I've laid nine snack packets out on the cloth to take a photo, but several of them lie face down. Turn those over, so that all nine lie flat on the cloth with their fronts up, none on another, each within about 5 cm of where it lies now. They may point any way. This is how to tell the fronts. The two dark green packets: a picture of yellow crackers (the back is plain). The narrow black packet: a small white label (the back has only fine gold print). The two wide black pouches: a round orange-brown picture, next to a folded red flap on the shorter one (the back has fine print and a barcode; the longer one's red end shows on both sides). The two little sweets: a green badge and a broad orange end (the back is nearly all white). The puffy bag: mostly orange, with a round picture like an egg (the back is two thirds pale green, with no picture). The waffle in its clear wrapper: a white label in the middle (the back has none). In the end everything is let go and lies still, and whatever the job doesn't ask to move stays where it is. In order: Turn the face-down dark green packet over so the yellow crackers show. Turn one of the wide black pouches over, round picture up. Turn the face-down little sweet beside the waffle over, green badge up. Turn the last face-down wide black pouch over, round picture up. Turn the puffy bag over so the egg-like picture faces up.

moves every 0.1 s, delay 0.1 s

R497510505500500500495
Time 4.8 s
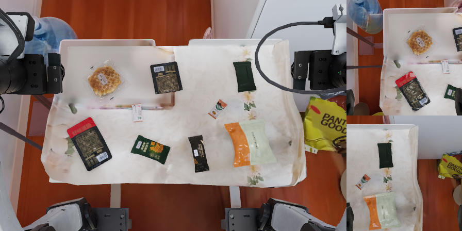C571 R568634323502588548600496502098 L435637323501586551600500499098

R493519510499499500495
R490529514499499500490
R487531516499499500490
R490523510499500500490
R490523511499500500490
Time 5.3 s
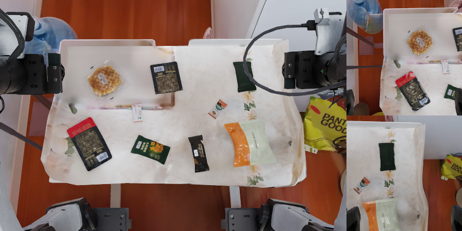C571 R565645328500589546600497505084 L435637323501586551600500499098

R489527515499500500493
R489529514
R489532515497500500500
R489533517
R487537518498499499500
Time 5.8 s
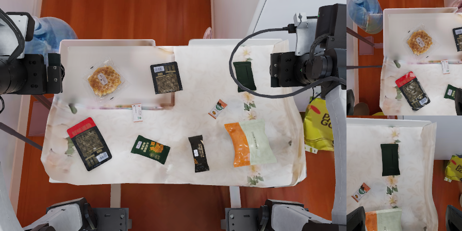C571 R561656335500589546600497506076 L435637323501586551600500499098

R491527511
R491527511
R490527515499500500500
R487536518
R490529511497500500500
